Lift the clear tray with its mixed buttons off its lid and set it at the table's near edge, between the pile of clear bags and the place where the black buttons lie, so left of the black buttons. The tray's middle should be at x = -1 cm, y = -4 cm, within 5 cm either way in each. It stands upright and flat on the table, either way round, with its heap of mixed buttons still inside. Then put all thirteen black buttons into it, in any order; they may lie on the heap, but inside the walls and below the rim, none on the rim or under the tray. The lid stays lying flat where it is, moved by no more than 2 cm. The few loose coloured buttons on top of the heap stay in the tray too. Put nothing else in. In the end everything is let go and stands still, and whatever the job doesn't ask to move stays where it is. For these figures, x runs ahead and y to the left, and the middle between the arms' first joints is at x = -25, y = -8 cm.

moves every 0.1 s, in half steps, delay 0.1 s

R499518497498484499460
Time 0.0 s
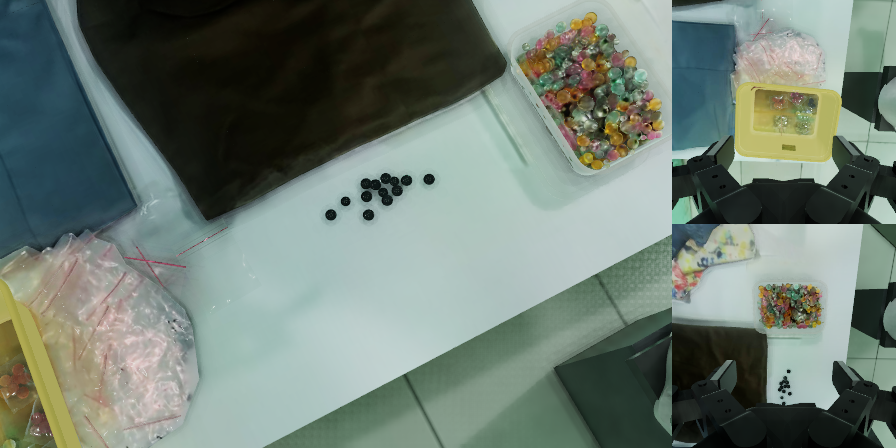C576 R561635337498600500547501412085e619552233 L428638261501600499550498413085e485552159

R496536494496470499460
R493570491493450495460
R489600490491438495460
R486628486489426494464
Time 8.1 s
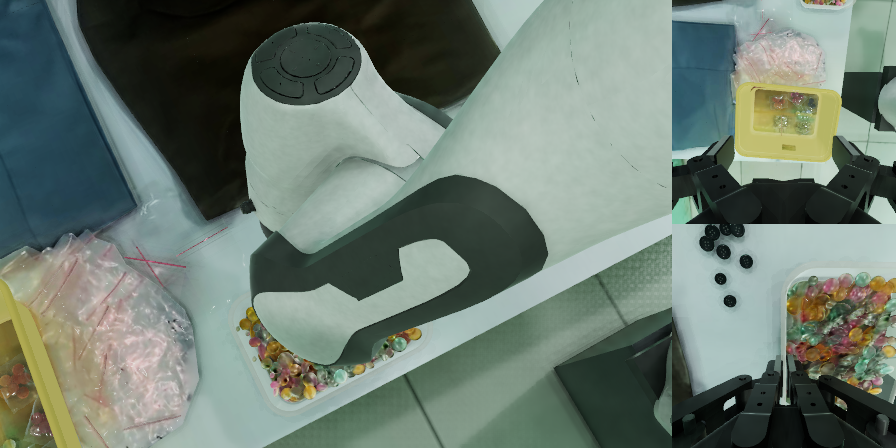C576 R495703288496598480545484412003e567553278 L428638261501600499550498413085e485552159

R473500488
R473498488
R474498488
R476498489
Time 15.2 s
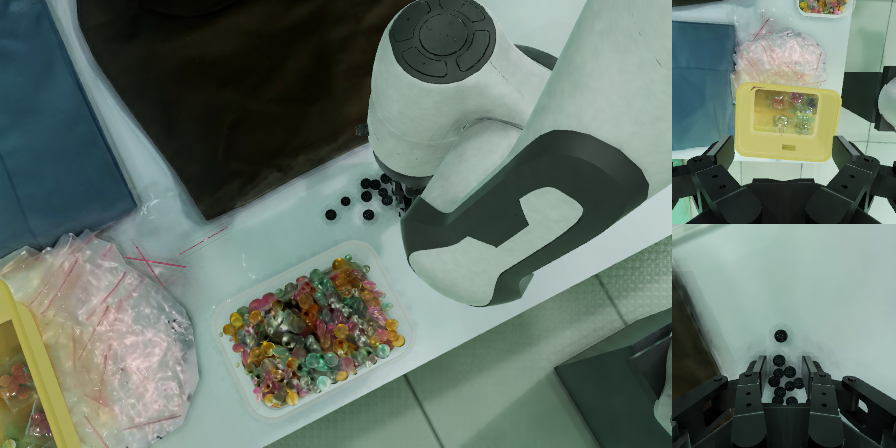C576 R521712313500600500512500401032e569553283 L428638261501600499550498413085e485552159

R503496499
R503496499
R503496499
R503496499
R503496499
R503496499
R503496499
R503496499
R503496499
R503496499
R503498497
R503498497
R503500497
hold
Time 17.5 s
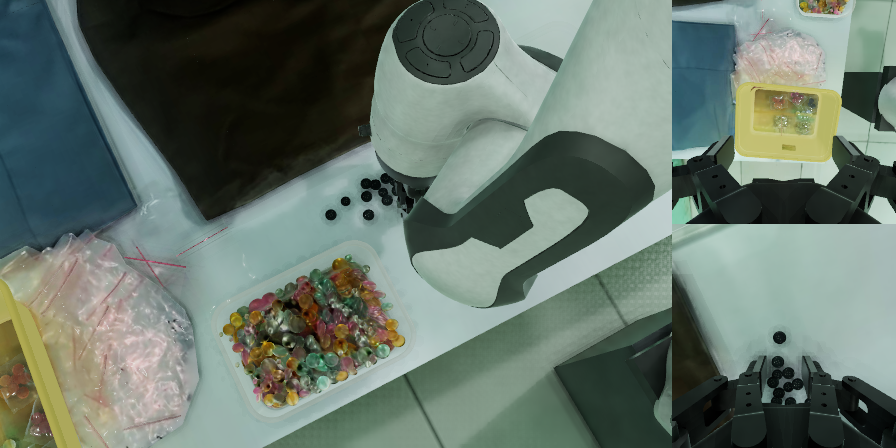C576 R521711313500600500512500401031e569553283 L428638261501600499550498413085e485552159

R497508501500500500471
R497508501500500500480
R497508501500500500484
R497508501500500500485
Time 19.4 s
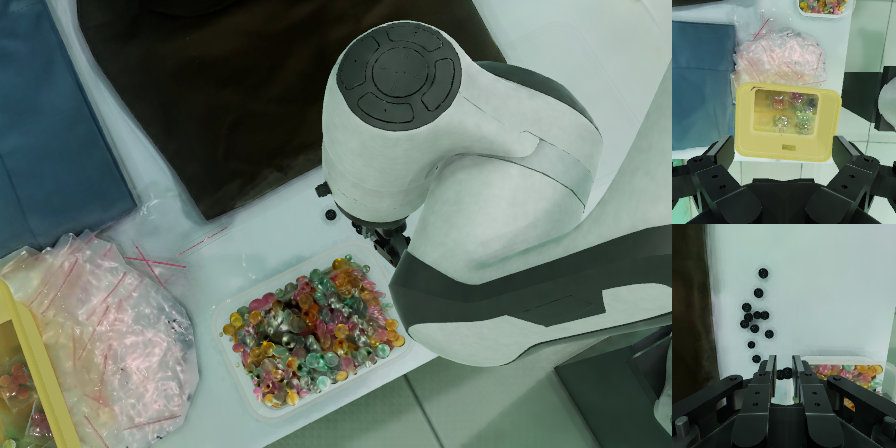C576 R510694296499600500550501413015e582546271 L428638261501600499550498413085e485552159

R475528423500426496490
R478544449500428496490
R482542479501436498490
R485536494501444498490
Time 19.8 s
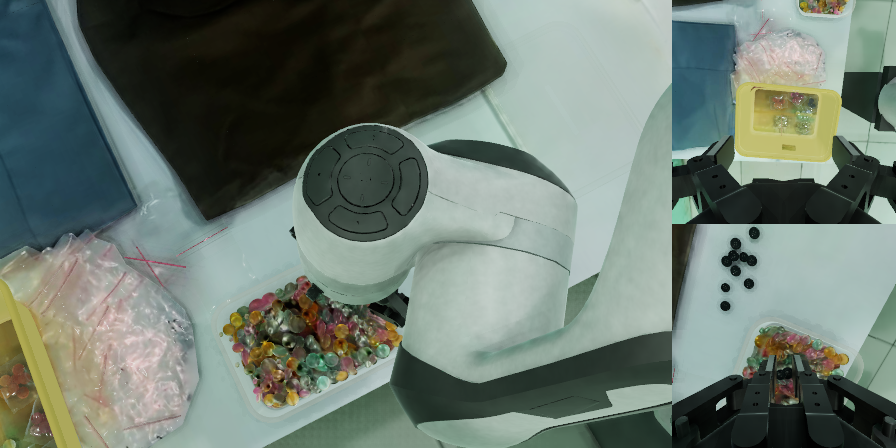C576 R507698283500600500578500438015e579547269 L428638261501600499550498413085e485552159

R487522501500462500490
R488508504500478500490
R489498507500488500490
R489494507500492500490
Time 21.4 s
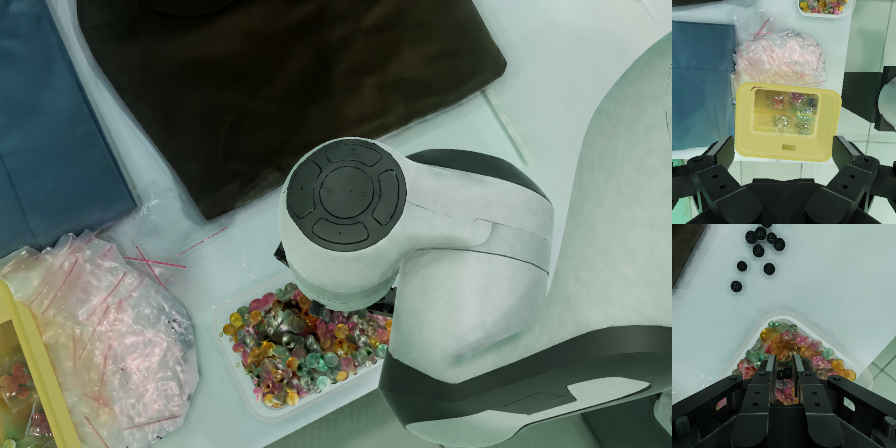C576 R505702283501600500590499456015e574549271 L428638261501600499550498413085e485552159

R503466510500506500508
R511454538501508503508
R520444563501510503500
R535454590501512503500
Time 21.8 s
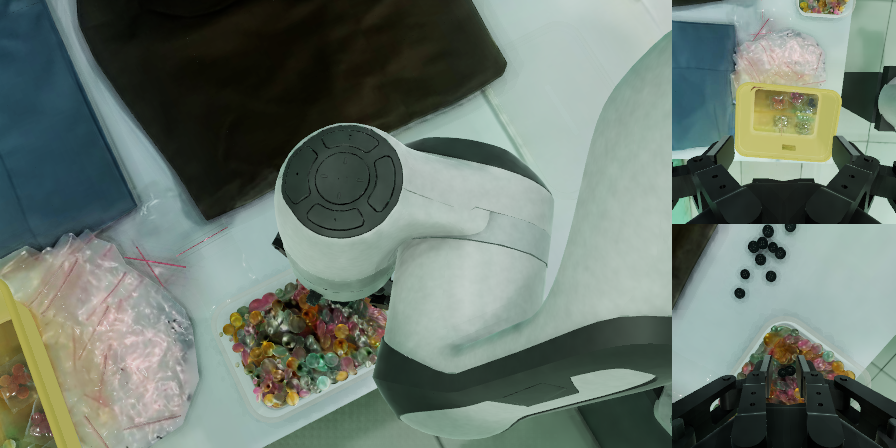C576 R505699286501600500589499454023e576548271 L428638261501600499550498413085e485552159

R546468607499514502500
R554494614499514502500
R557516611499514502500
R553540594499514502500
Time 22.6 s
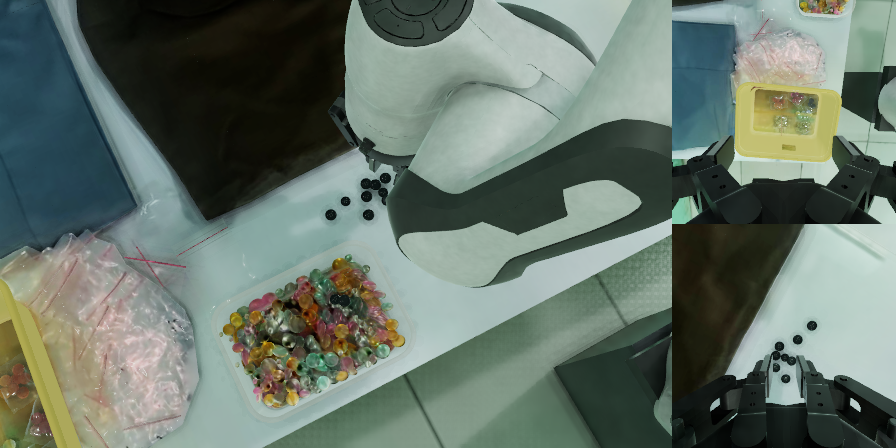C576 R517701314502600500582498443023e578549279 L428638261501600499550498413085e485552159

R495552513501510503500
R490536509503508503500
R490526509502508505500
R491518507502508505500
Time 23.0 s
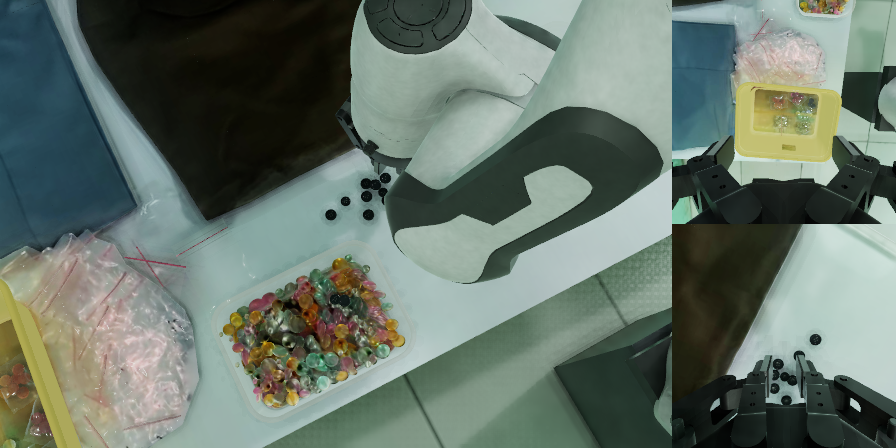C576 R518708315502600499581497441023e572552283 L428638261501600499550498413085e485552159

R491516507502506505500
R492514505502506505500
R492512505502506505500
R493512506503504503500
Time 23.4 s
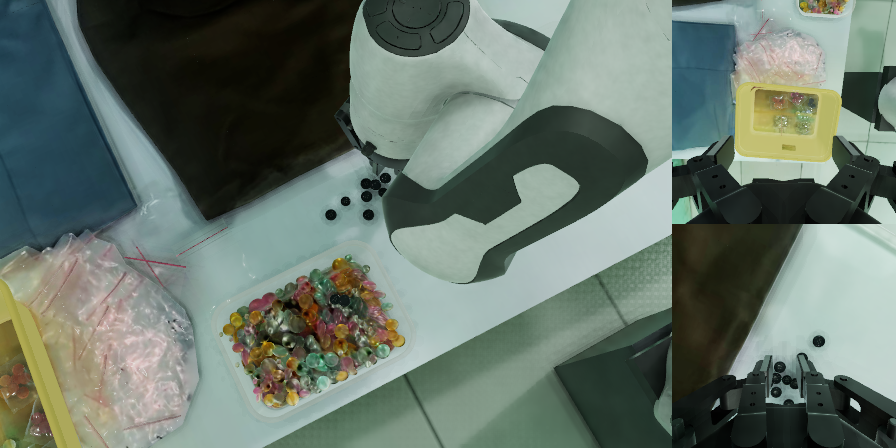C576 R518710315502600499580498440023e570553284 L428638261501600499550498413085e485552159

R493512506503504503500
R494512504502504505500
R496510505502504505500
R497510503502504505500
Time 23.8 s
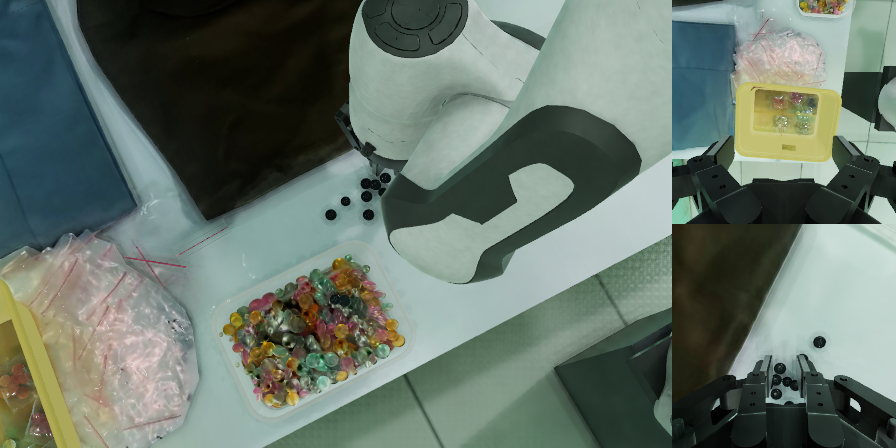C576 R518710316502600499580497440023e569553284 L428638261501600499550498413085e485552159

R497508503502504505500
R495506502502504505500
R495506502502504505500
R495506502502504505500
R497506501
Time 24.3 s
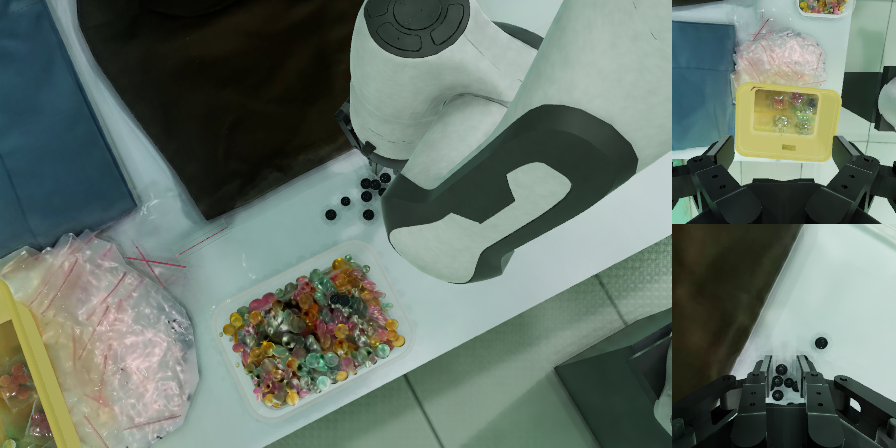C576 R518711316501600499580498439023e569553285 L428638261501600499550498413085e485552159

R501506498
R503506497
R503506497
R503506497
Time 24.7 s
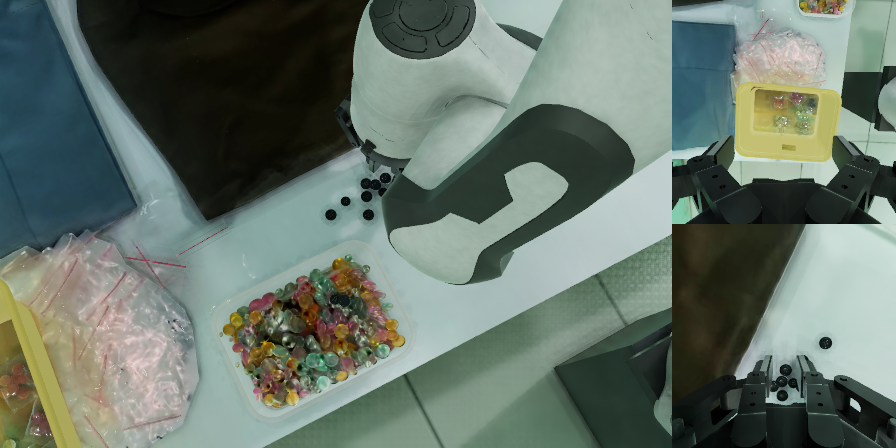C576 R517711316500600500579500438023e569553285 L428638261501600499550498413085e485552159

R503506497
R507488494
R512472492
R512478490501498498518
R514486490501498498518
R512490492501498498514
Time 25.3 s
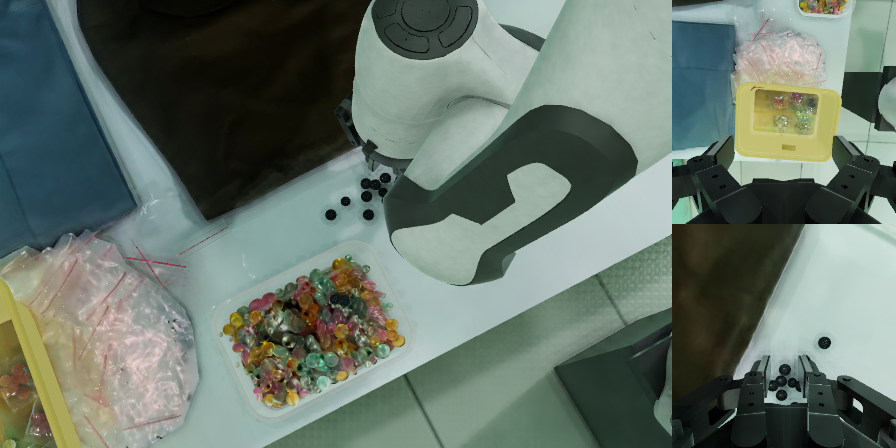C576 R517711316500600500579500438030e569553285 L428638261501600499550498413085e485552159

R509494493501498498506
R506494496
R503496497
R503496497
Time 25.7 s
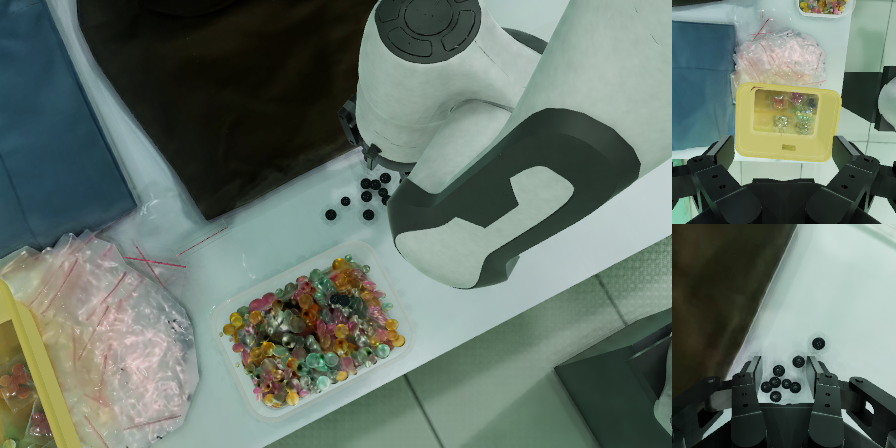C576 R518711315500600499579500438040e569553285 L428638261501600499550498413085e485552159

R503498499
R503498499
R503500499
R503500497
R503498497
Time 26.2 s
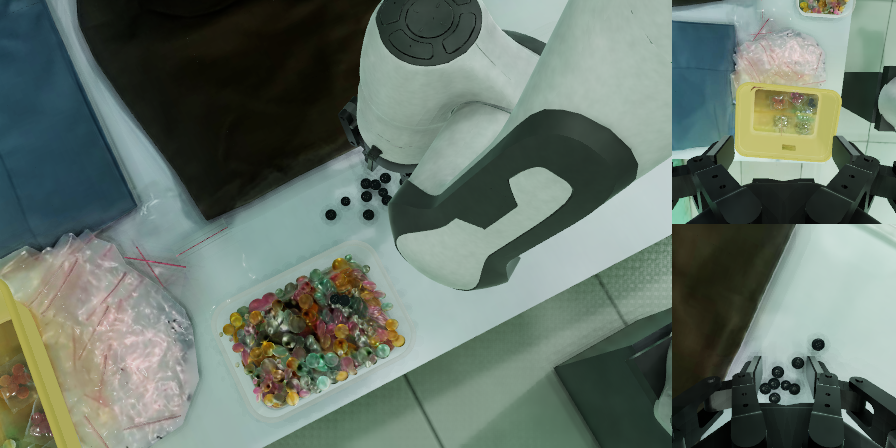C576 R519712315500600499579500438040e568554285 L428638261501600499550498413085e485552159

R503496497
R503496497
R503496497
R503496497
R503496497
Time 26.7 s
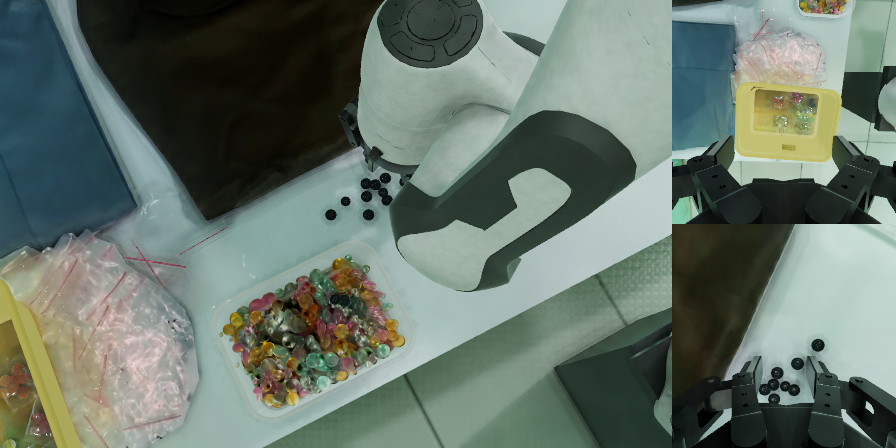C576 R519712315500600500579500439040e568554285 L428638261501600499550498413085e485552159

R503496497
R503496497
R503496497
R503496497500500500460
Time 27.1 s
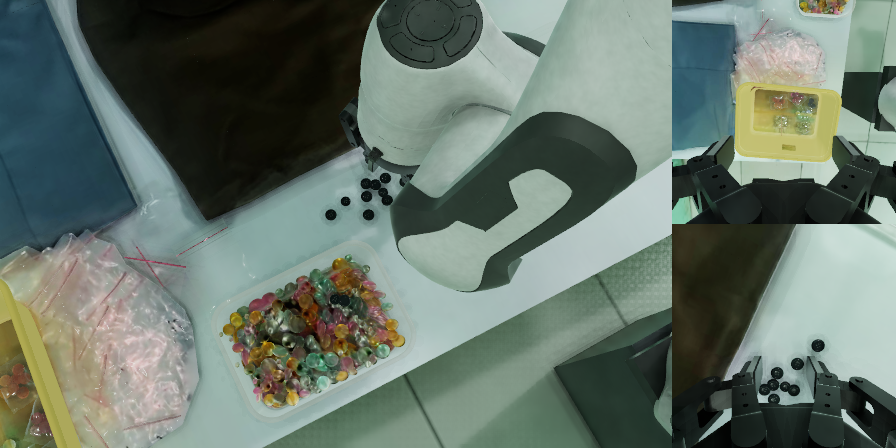C576 R519712315500600500579500439040e568554285 L428638261501600499550498413085e485552159

R503496497500500500460
R504496495501500498463
R503498497501500498472
R503500497501502498481
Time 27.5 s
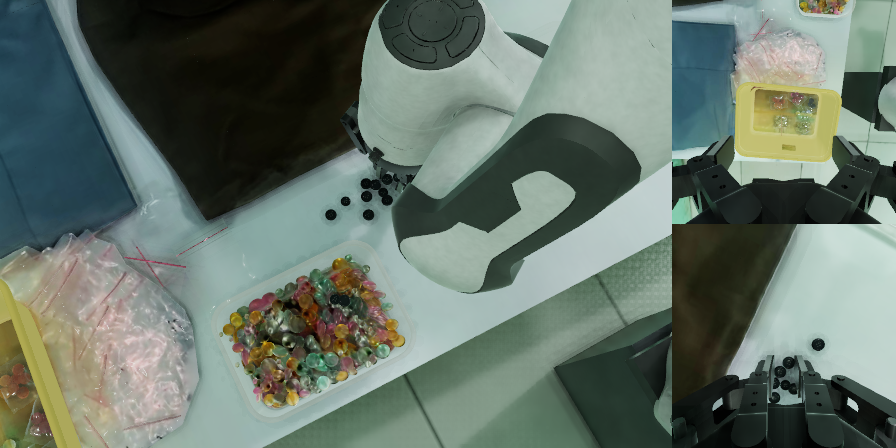C576 R519711315500600500580501439015e569553284 L428638261501600499550498413085e485552159

R505500498499502497490
R505500498498502499491
R504500500498502499491
R504500500498502499491
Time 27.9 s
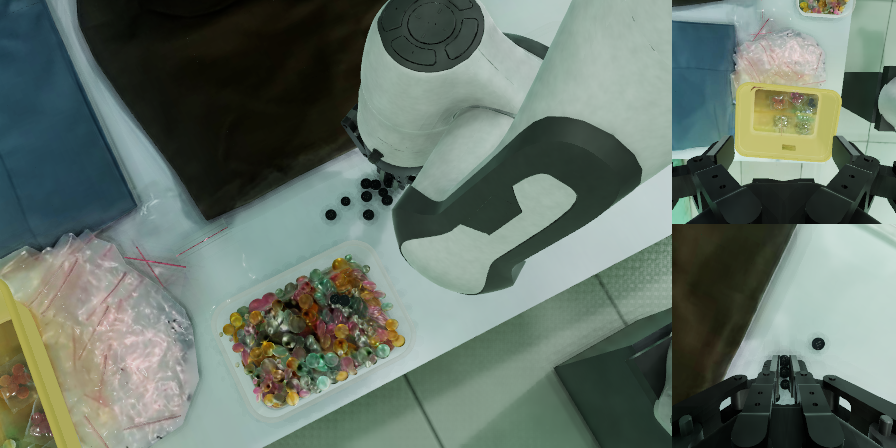C576 R519711315500600500579500439009e569553284 L428638261501600499550498413085e485552159

R504500500
R504500500
R504500500
R504500500
R504482500
R504466500
R498436489498496499491
R486408480500490500491
R468396454501482503491
R457394431503476503491
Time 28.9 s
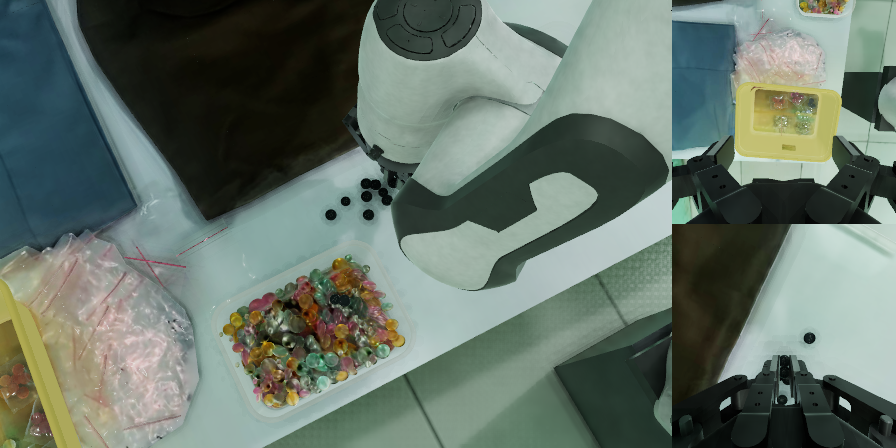C576 R519706314502600499580498440009e573551281 L428638261501600499550498413085e485552159

R449412408503470503491
R445432394503468503491
R445458390501468503491
R443476389501468503491
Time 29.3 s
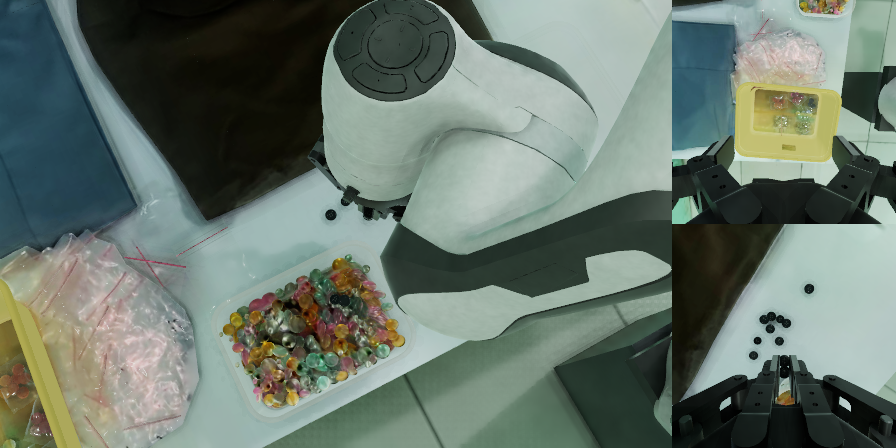C576 R511695301501600500588499452009e582547273 L428638261501600499550498413085e485552159

R446498399500468500491
R445514407500468500491
R448528432500470500491
R452542452500472500491
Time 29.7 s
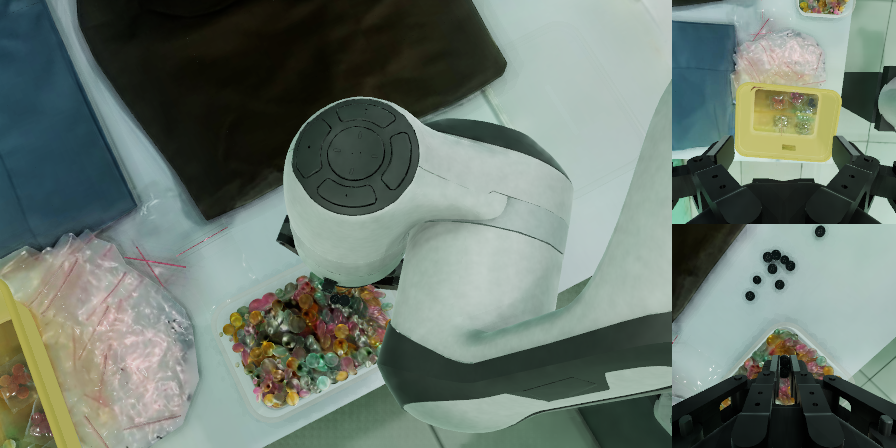C576 R506695285501600500595499467009e581547269 L428638261501600499550498413085e485552159

R458542476499476502491
R463538491499478504491
R467524498499482504491
R468512501500486504491
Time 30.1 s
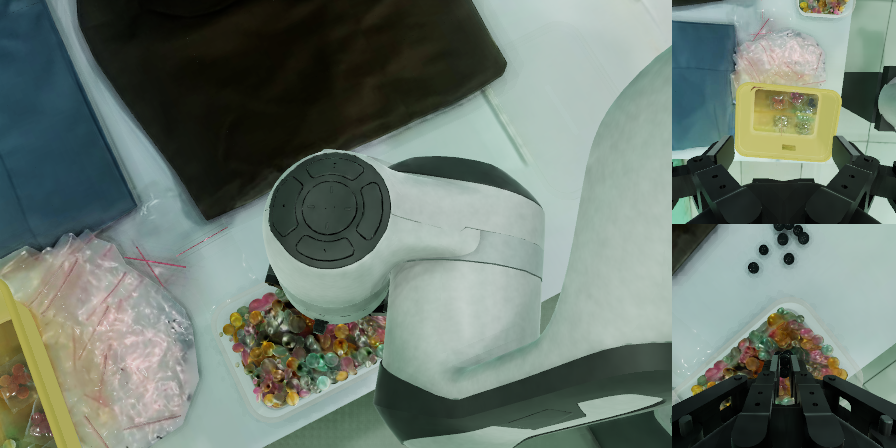C576 R504700280502600500597498477009e575548271 L428638261501600499550498413085e485552159

R469504503500490506491
R469500503500492506491
R471498504500494506491
R473498505500494504491
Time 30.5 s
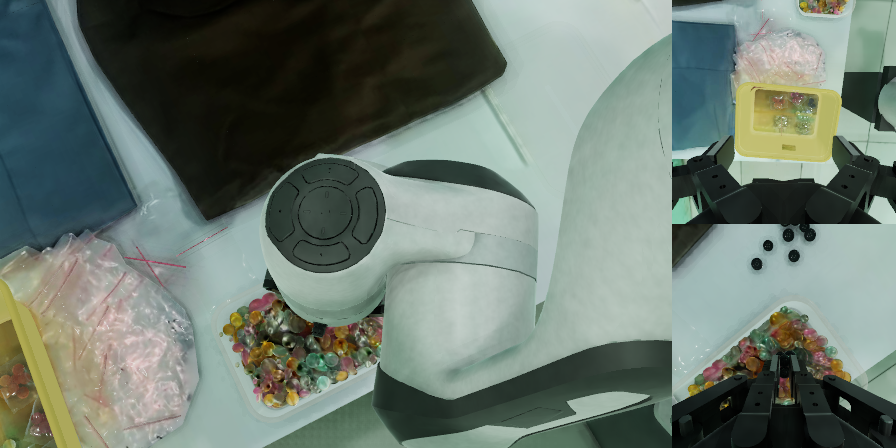C576 R503701280502600500598498480009e573549271 L428638261501600499550498413085e485552159

R477500504500494504491
R484502503
R493502502
hold
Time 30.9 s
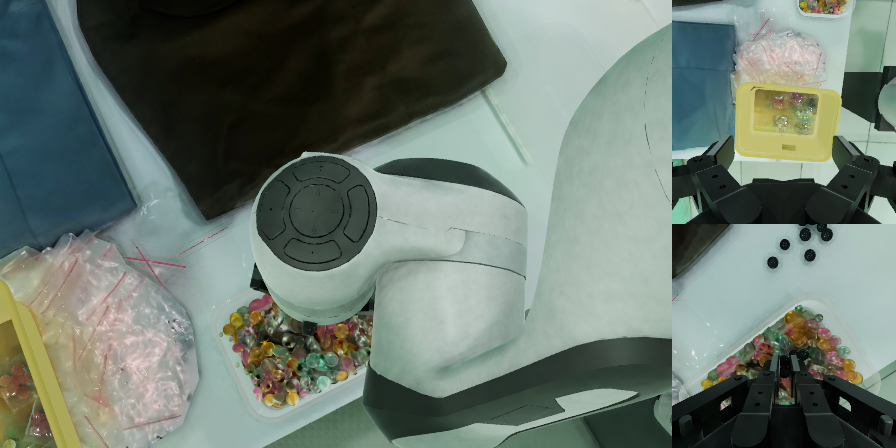C576 R500701280500600500598500482009e572550272 L428638261501600499550498413085e485552159

hold
hold
hold
R501482503500496500529
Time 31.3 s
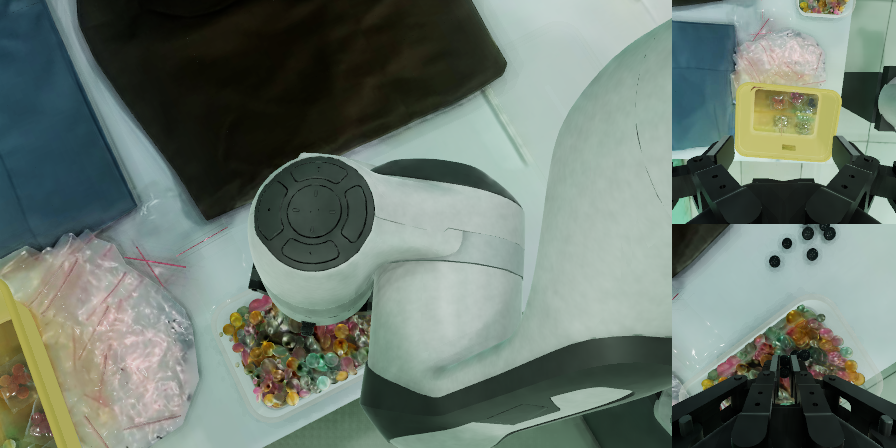C576 R500701280500600500598500483009e572550272 L428638261501600499550498413085e485552159

R502466505500490500529
R504444525500484500527
R507426545501480498519
R515432574499476497511
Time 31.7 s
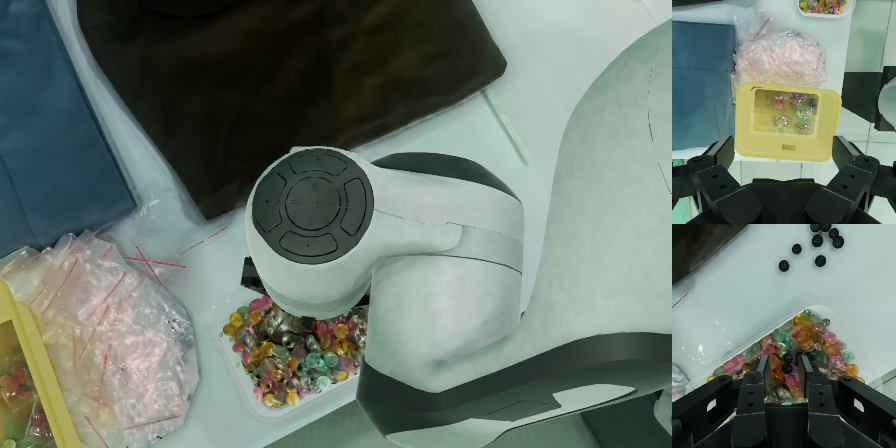C576 R499699282499600501599501489031e573549272 L428638261501600499550498413085e485552159

R521444593499474497500
R526482601499472497500
R527516600497472497500
R525550577498470495500
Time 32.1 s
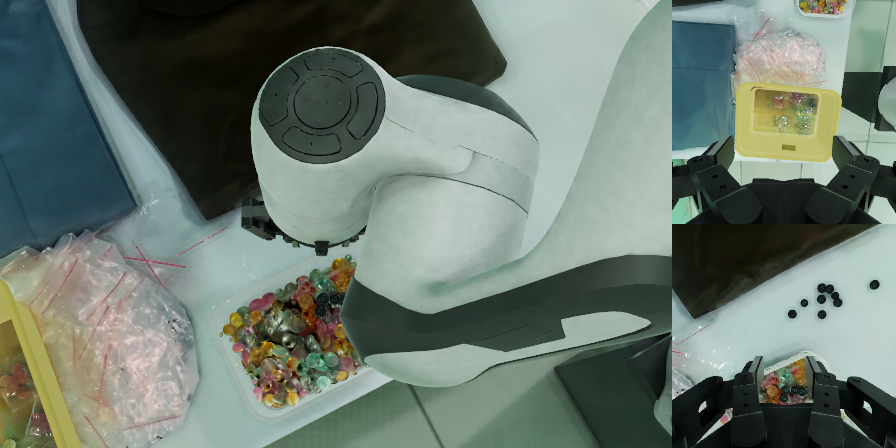C576 R500693297498600502600502503038e578548273 L428638261501600499550498413085e485552159

R515574559497470497500
R504582536497470497500
R498580518497472497500
R493564508498476499500
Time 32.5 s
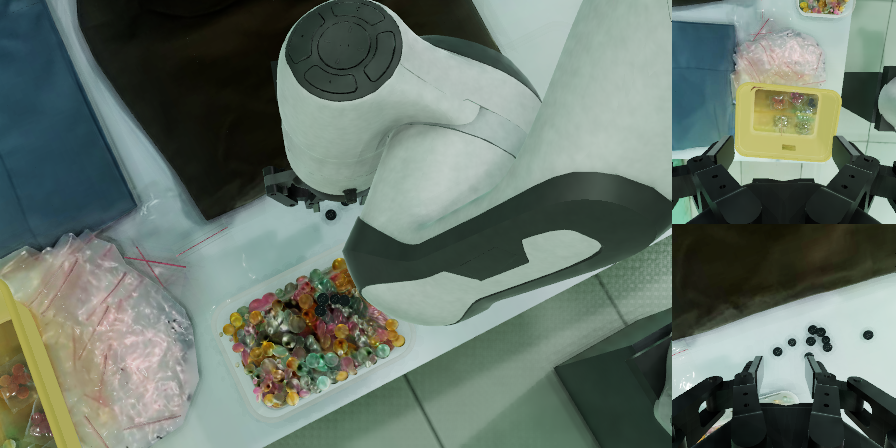C576 R504701306500600501598500518038e573550279 L428638261501600499550498413085e485552159

R492546505498478499500
R492530504500486500500
R494518504500492500500
R495512502
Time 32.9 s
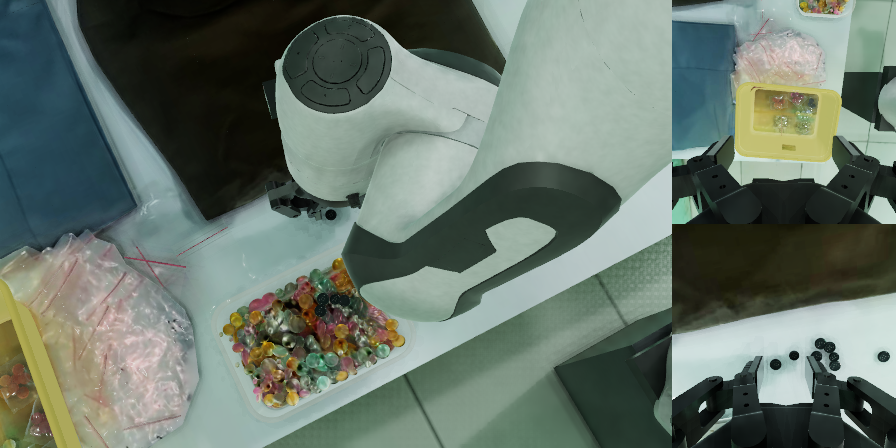C576 R503709307500600500596500528038e566554283 L428638261501600499550498413085e485552159

R495508502
R496506500
R497506501
R497506501
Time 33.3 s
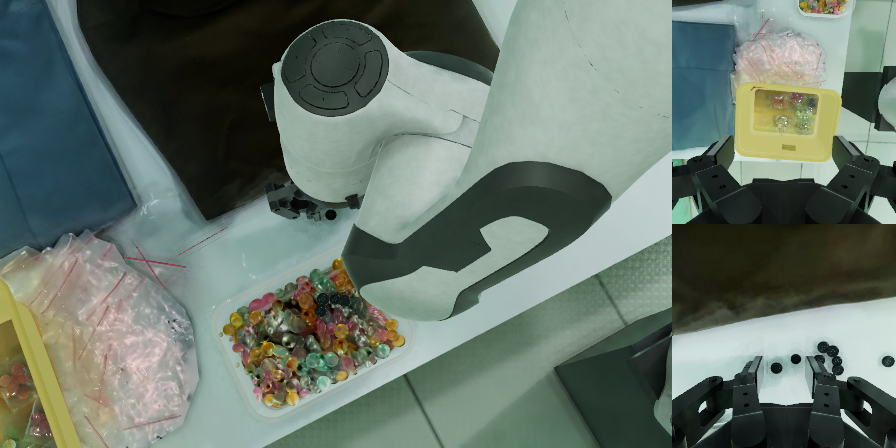C576 R503710307500600500596500530038e565555284 L428638261501600499550498413085e485552159

R497506501
R498506499
R500504500
hold
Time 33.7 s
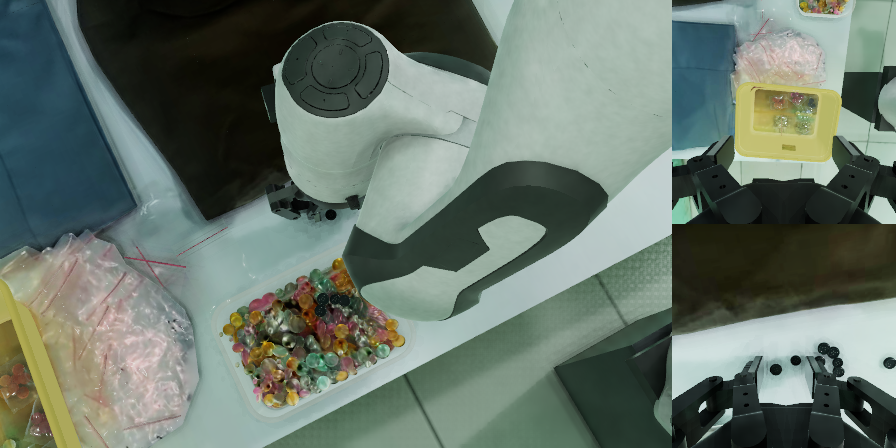C576 R503711307500600500595500530038e564556284 L428638261501600499550498413085e485552159

hold
hold
hold
R498500499500500500462
R498500499500500500462
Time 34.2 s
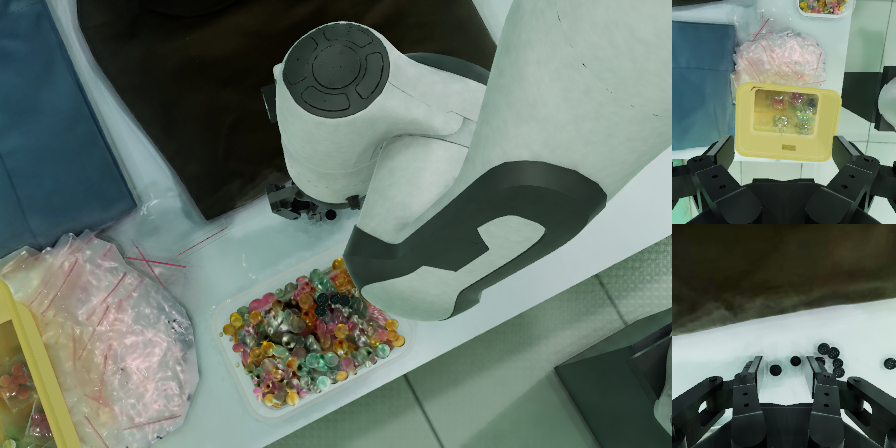C576 R503711307500600500595500530036e564556284 L428638261501600499550498413085e485552159

R498500499500500500466
R498500499500500500474
R498500499500500500483
R498500499500500500491
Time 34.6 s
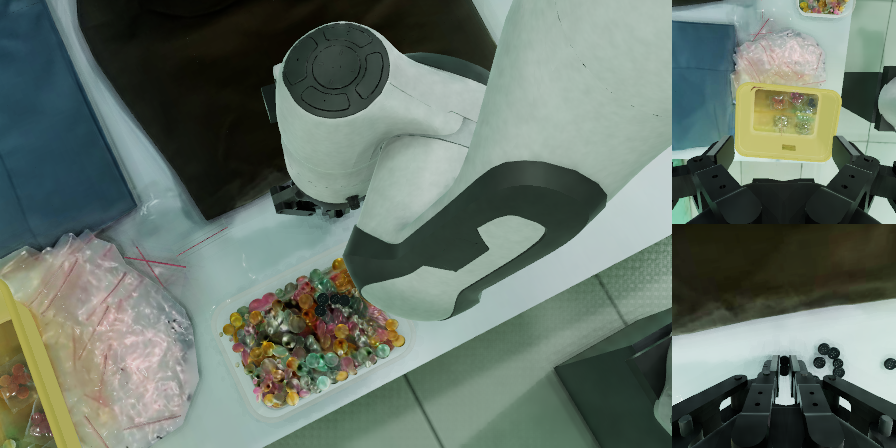C576 R503711307500600500595500530009e564556284 L428638261501600499550498413085e485552159

R501502498500500500491
R501502498500500500491
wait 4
R501482498
R501466498
R502434488500508500491
R506404479500514500491
R513388447498524499491
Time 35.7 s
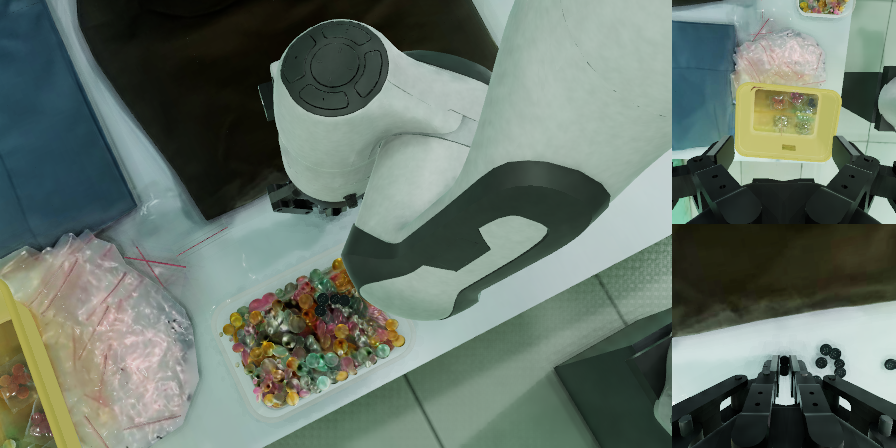C576 R502709307500600501596500529009e566554283 L428638261501600499550498413085e485552159

R523382419498530499491
R536406390499536497491
R546432370499538497491
R550472369499540497491
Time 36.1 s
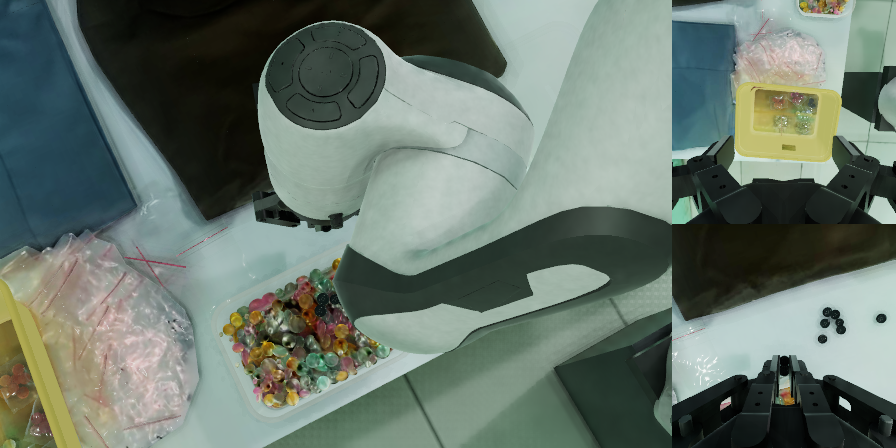C576 R501696298499600500599501517009e575549275 L428638261501600499550498413085e485552159

R551502380499542497491
R545526414500542496491
R534540442499540497491
R523536472500536500491
